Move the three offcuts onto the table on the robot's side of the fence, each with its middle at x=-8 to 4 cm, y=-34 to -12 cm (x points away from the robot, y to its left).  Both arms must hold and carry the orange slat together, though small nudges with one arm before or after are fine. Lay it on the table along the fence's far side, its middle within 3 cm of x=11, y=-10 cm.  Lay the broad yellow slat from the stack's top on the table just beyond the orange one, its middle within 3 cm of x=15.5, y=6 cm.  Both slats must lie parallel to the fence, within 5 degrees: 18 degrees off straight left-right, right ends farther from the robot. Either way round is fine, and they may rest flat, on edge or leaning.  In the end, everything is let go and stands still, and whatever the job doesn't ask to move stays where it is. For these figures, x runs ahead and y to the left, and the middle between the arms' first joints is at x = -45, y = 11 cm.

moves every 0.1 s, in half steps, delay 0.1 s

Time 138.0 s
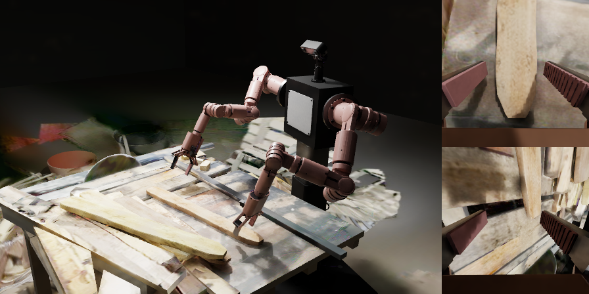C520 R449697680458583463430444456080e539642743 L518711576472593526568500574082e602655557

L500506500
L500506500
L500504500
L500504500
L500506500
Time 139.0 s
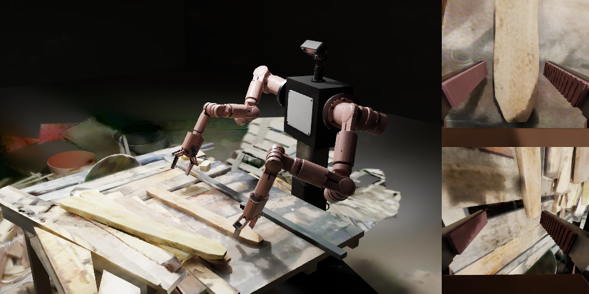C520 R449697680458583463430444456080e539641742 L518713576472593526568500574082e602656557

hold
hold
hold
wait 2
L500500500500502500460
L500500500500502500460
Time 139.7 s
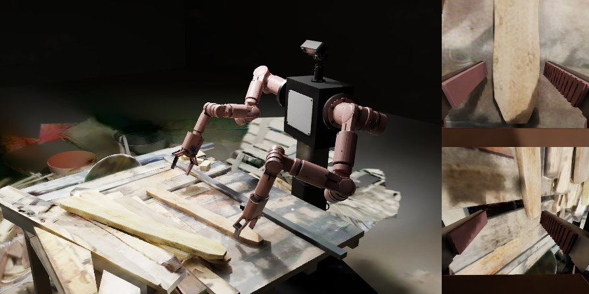C520 R449697680458583463430444456080e539641742 L518714576473593526568500573077e602656558

L500500500500500500460
L500500500500500500460
L499500502500500500460
L500500500500500500460
hold
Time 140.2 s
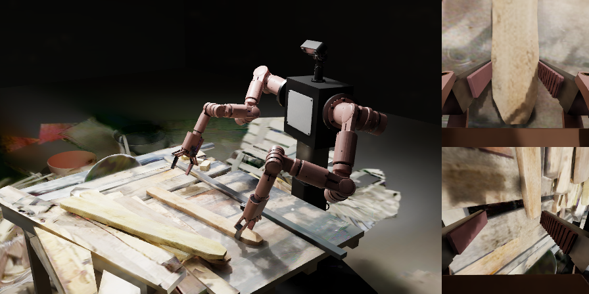C520 R449697680458583463430444456080e539641742 L519714576473593526568500573062e602656557

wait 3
L495496496494510506490
L489492490487518512490
L490492488485516514490
L490492488487510512490
L489492490486510514490
L489494490486510514490
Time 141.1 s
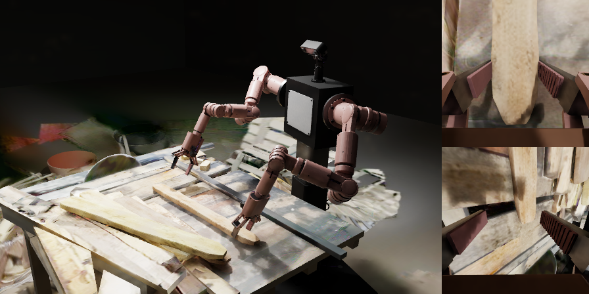C520 R449697680458583463430444456080e539641742 L515712574465592519575515565062e605657557

L495498496493506508490
L495496496493506508490
L490494492490508511490
L494496494493506508490
L496498494493506508490
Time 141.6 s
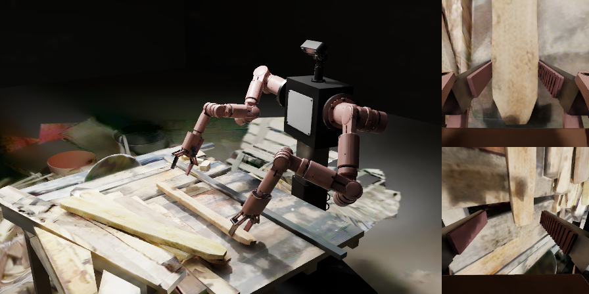C520 R449697680458583463430444456080e539641742 L513711572457589514576527559062e609659557

L494496494492508512490
L493498495492508510490
L493498495493506508490
L496498494493506508490
L495498496495506509490
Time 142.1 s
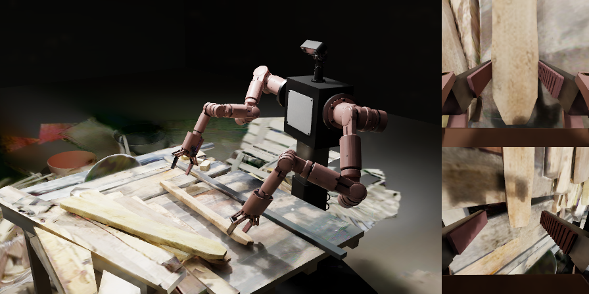C520 R449697680458583463430444456080e539641742 L511710570450586510576538553062e613661557

L495500496495506509490
L497500497495504507490
L497500497496504505490
L497498497496504505490
L497498497496504505490
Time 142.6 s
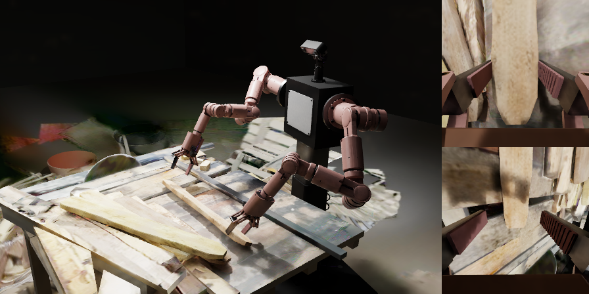C520 R449697680458583463430444456080e539641742 L510709569445583509575545548062e616662557

Re506494496 L497500497496504505490
Re506494496 L497500497496504505490
L496500499496504505490
L496498499495504507490
L497498497495504507490
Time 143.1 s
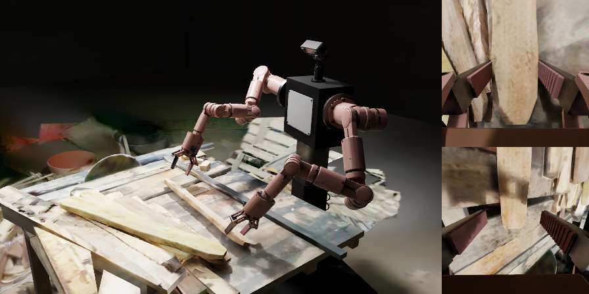C520 R449697680458582463430444456080e539640742 L509709568441580508574550545062e619663557

L499500497496504505490
L497500497496504505490
L496500499496504505490
L498500499
hold
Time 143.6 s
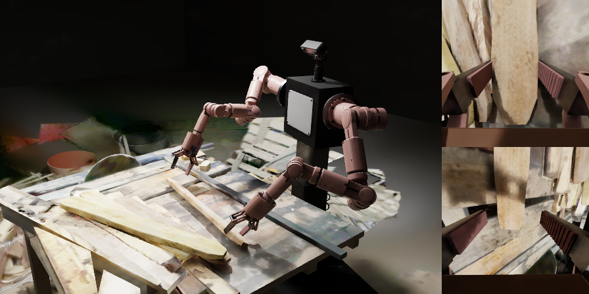C520 R449697680458583463430444456080e540640742 L508709568438578507573555542062e621665558

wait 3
R499510497500502500500
R498522495
R498524495500502500500
R498514499
R496510499
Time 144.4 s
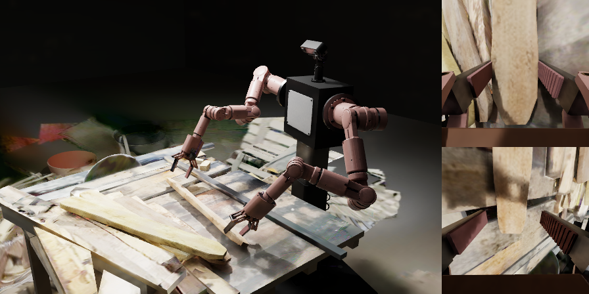C520 R449700679457582463429444457080e539641742 L508708568437578507573555541062e621665558

R493512495
R493514495
R493512495
R495510496
R495510496
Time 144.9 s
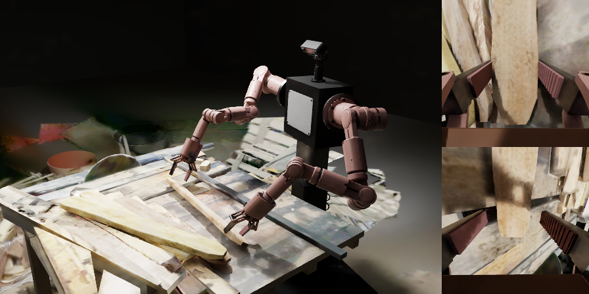C520 R448704678457583463429444457080e537641743 L508708568437578507573555541062e621665558

R495510496
R497508497
R497506497e499488496
R496506499e500488494
R501504498
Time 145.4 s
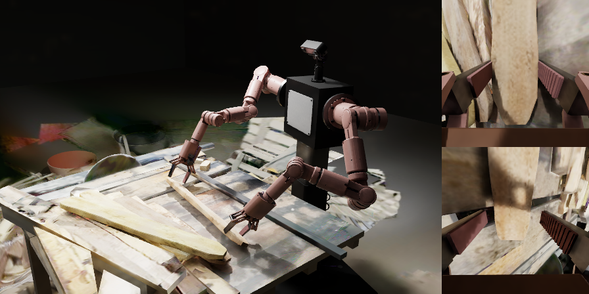C520 R446706677457582463429444457080e536640743 L508708568437578507573555541062e621665558

R499504497
R496506499
R496504499
R496504499
R499504497
